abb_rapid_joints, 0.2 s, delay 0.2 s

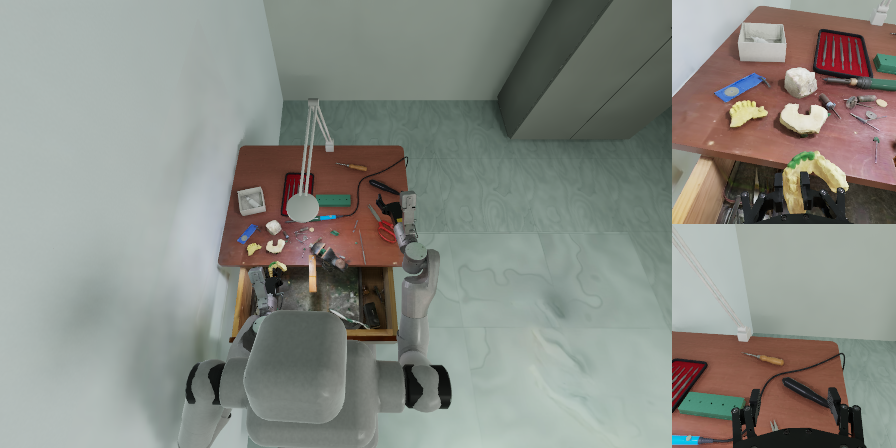R joints 11 8 2 -117 8 52 8, 563 -226 218, 96 15 -25, 16 -99 0, 70. L joints 32 20 23 -134 -29 24 48, 350 199 33, 87 14 -48, 21 -97 10, 18. Camera 25 -49 1140, 43 1 -90, 1 -100 -1
T_ROB_R: MoveAbsJ [10.9,7.5,1.9,-116.5,8.0,51.7,7.7], vmax, fine, tool0;
T_ROB_R: g_MoveTo 70.0;
T_ROB_L: MoveAbsJ [32.3,20.4,22.8,-134.3,-29.1,23.7,48.0], vmax, fine, tool0;
T_ROB_L: g_MoveTo 18.1;

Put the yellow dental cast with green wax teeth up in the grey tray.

T_ROB_L: MoveAbsJ [37.7,22.4,21.6,-132.3,-29.8,18.1,45.3], vmax, fine, tool0;
T_ROB_L: g_MoveTo 0.0;
